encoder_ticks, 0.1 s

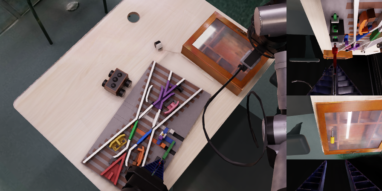R joints -36 -49 -20 -64 -22 94 136, 403 -608 164, 11 -22 -97, 94 33 4, 45. L joints -17 21 -61 -120 7 51 -102, 244 -154 122, 36 -69 -63, 89 46 0, 6. Camera 169 -56 1024, 29 -16 -94, -48 -88 0
1633,1493,1815,1320,1802,3116,3601,45,1849,2285,1358,686,2128,2634,890,6

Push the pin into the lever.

1630,1503,1814,1365,1804,3090,3604,46,1837,2291,1349,686,2124,2632,872,0
